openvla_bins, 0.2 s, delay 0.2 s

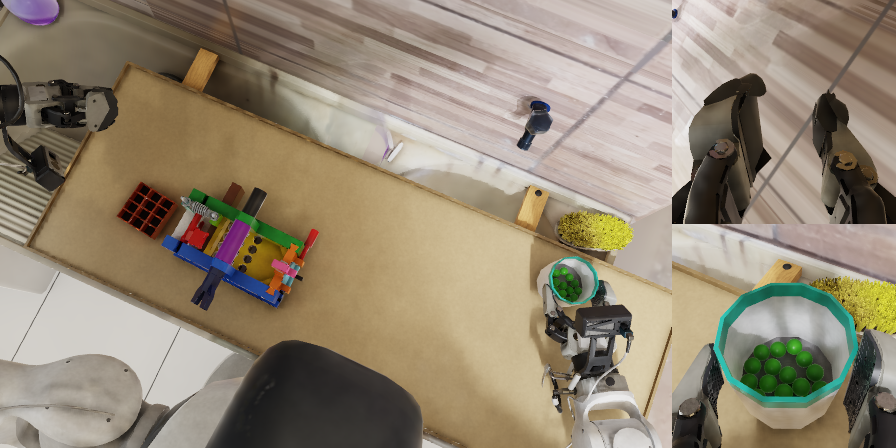R 374 98 967, -7 -89 46, 100 -8 1, 78. L -341 -183 910, 88 -13 45, -43 -60 68, 27. Camera 1060, 0 -21 -98

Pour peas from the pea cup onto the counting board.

128 128 128 128 128 128 78 128 128 128 128 128 128 59
